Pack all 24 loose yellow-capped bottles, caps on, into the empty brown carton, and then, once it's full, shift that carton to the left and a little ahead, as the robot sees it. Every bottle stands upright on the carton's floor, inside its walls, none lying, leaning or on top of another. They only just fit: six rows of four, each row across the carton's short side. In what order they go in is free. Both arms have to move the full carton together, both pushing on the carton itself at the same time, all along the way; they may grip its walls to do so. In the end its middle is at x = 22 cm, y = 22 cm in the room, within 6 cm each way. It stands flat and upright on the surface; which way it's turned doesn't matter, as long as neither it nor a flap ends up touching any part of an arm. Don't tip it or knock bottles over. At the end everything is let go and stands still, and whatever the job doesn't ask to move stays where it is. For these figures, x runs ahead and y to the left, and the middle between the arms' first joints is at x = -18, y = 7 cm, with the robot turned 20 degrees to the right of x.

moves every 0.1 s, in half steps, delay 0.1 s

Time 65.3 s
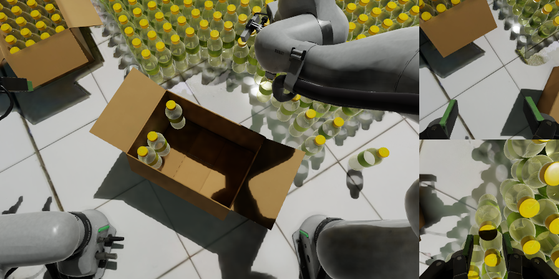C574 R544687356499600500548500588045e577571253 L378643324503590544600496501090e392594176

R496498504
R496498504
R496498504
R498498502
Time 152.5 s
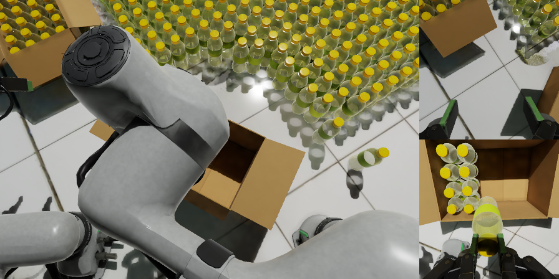C574 R472643284502600502588500452030e569571214 L378643324503590544600496501090e392594176

R478492495496498504490
R480492499496498504490
R480492499496498504490
R480492499496498504490
R480490499496498504490
R480490499496498504490
R482490499
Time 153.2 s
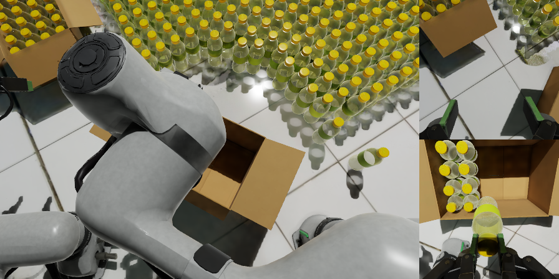C574 R471643283501600502588500452030e569571214 L378643324503590544600496501090e392594176

R482490499
R484490499
R486490499
R488490501
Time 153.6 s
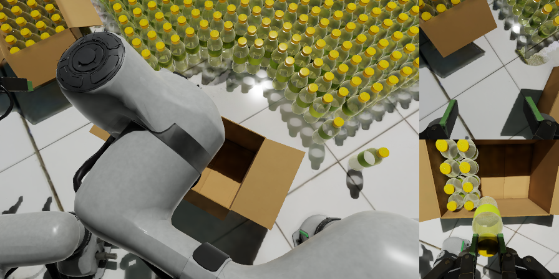C574 R470643283501600501588500453030e569571214 L378643324503590544600496501090e392594176

R488490501
R488490501
R490490501
R490490501
R492492502
R494492502
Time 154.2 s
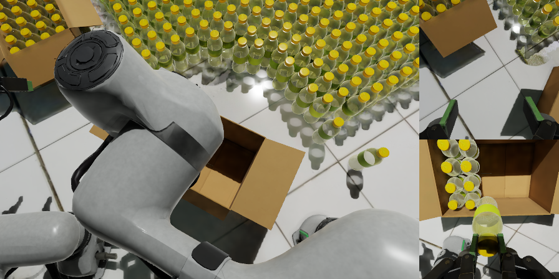C574 R469643283500600501588500453030e569571215 L378643324503590544600496501090e392594176

R494494502
R496494502
R498496500
R498496500
